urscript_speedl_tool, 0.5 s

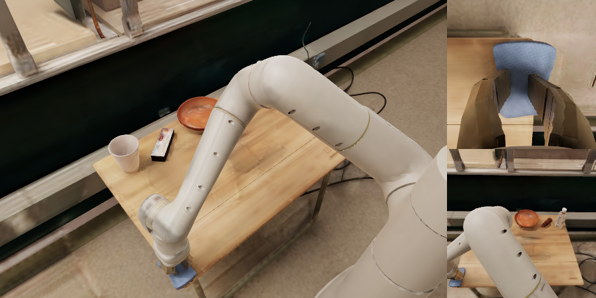R -130 936 407, 0 100 0, -76 0 -65, 64. Camera 952, 0 73 69, 100 0 0

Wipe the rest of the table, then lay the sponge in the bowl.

speedl(in_tool([0.000, -0.170, -0.004, -0.01, 0.00, 0.00]), a=5)
rq_move(211)
